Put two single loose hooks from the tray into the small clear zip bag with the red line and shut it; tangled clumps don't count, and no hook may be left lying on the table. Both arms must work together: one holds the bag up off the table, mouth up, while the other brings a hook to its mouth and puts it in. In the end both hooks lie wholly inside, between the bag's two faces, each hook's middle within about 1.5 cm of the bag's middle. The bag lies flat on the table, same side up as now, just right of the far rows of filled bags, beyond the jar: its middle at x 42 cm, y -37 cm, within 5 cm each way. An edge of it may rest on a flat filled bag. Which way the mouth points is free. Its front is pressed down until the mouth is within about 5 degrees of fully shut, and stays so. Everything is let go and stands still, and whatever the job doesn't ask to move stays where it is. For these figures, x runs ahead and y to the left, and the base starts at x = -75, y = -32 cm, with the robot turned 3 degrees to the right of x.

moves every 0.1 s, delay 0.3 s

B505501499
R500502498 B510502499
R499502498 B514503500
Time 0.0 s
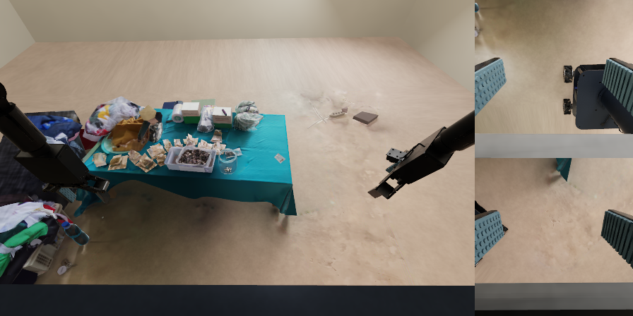C549 R598630337497597525572485567086 L399641331502600502600498496087 E500548

B517504500
B518504500
B518504500
B518504501
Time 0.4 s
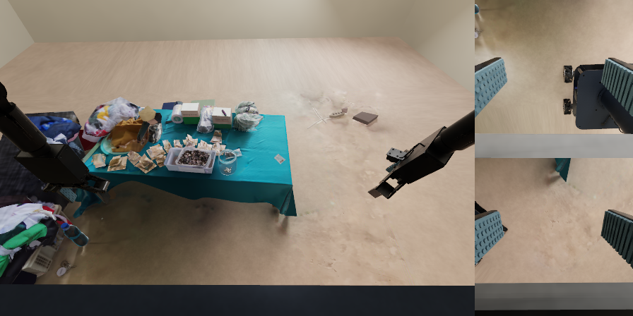C548 R600628341497597525572484568086 L401639332502600502600498497086 E500548

B518504501
B518504500
B518504500
B519504501
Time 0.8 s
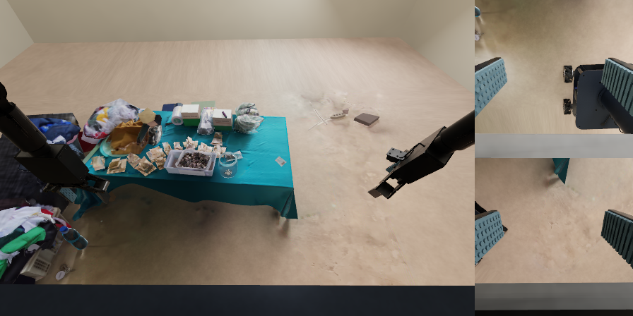C548 R594627338497597525572484568086 L395638329502600502600498497086 E500548

B519504501
B519504501
B518504500
B518504500
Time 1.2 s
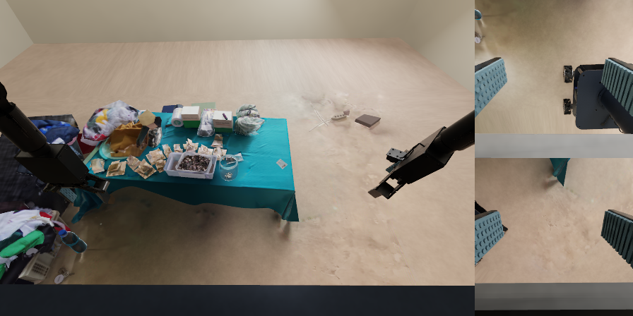C548 R599627346497597525571485568086 L400637336502600502600498498086 E500548

B518504501
B518504501
B518504500
B518504500
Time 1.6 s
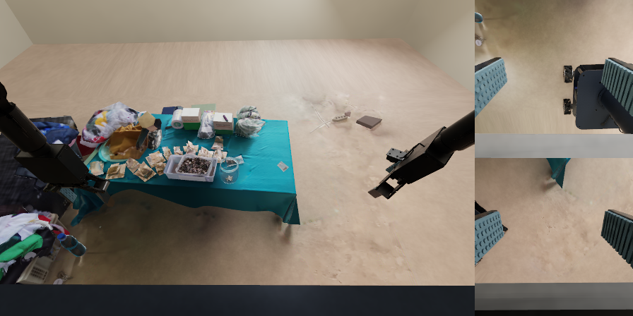C548 R596628341497597525572485568086 L397638333502600502600498497086 E500548

B518504501
B518504501
B518504501
B518504501
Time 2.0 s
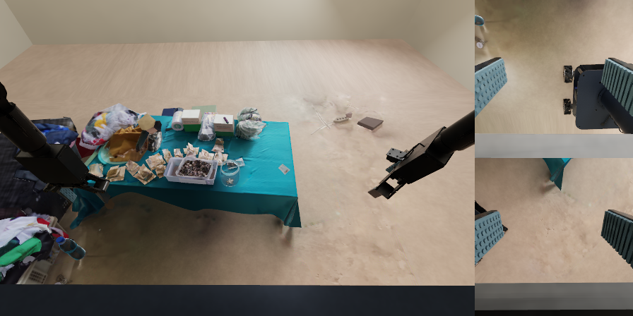C548 R597628341497597525572485568086 L398639332502600502600498497086 E500548

B519504500
B519504500
B519505501
B518505501
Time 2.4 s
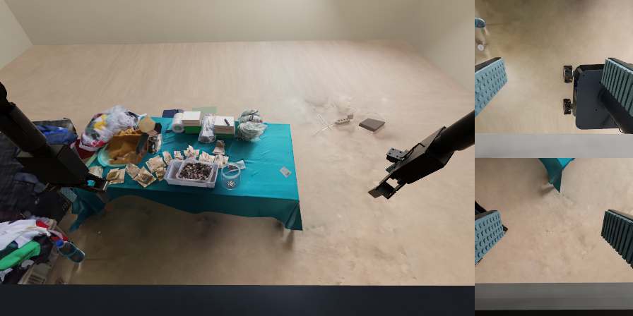C549 R597633342497597525572485567086 L398643335502600502600498497086 E500548

B518504500
B518504500
B518504501
B518504501
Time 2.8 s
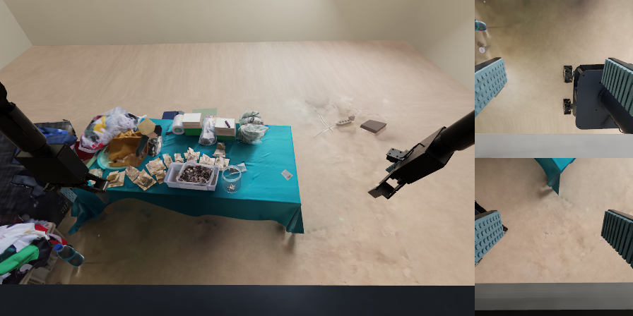C549 R598631340497597525572485568086 L399642331502600502600498497086 E500548

B518504501
B518504501
B518504501
B519504500
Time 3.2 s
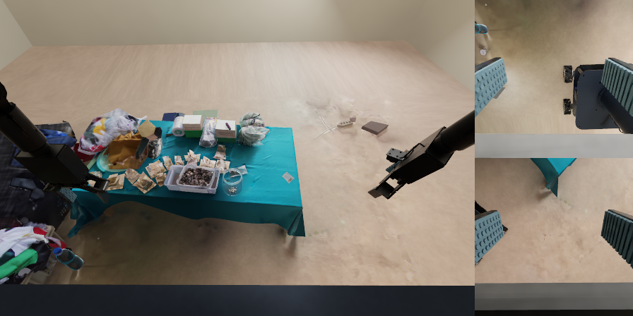C549 R599628340497597525572485568086 L400638332502600502600498497086 E500548

B519504500
B519504501
B518504501
B518504500
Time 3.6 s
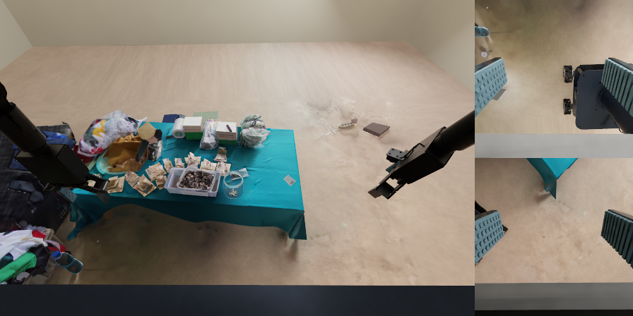C549 R599630339497597525572485568086 L400641331502600502600498497086 E500548

B518504500
B518504501
B518504501
B518504501
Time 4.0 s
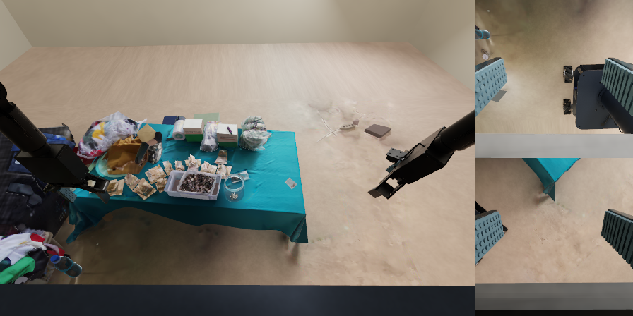C549 R596630341497597525571485569086 L397641330502600502600498499086 E500548

B518504501
B518505500
B519505500
B519504501
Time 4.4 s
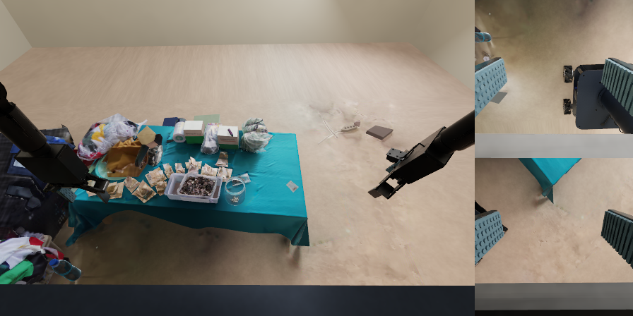C549 R601626341497597525572485568086 L402637332502600502600498498086 E500548

B519504501
B518504501
B518504500
B518504500
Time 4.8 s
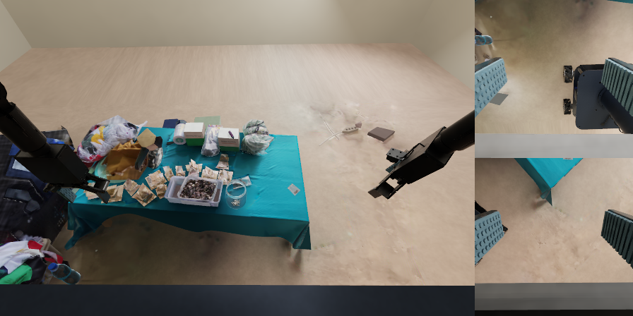C549 R599629340497597525572485568086 L400639331502600502600498498086 E500548

B518504501
B518504501
B518504501
B518504501
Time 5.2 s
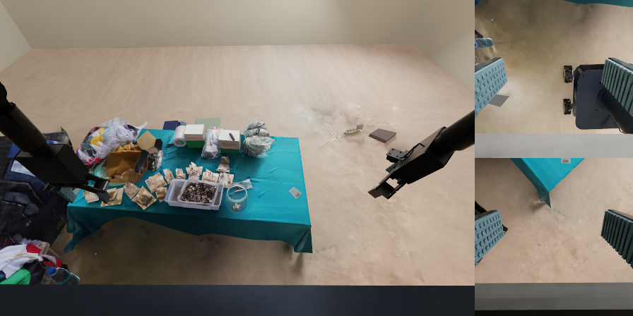C548 R599631340497597525573485567086 L399641334502600502600498496086 E500548

B518504500
B518504500
B519504501
B518504501
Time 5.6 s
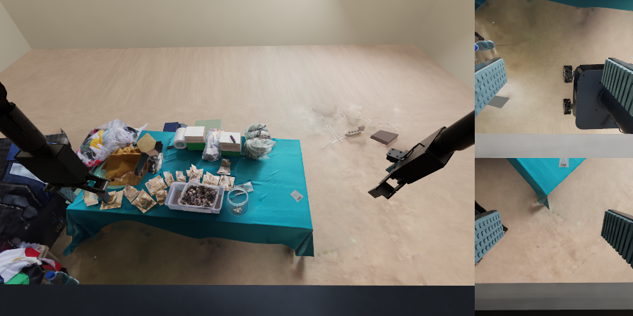C549 R600629337497597525572485568086 L400640329502600502600498497086 E500548

B519504501
B518504501
B518504500
B518504500
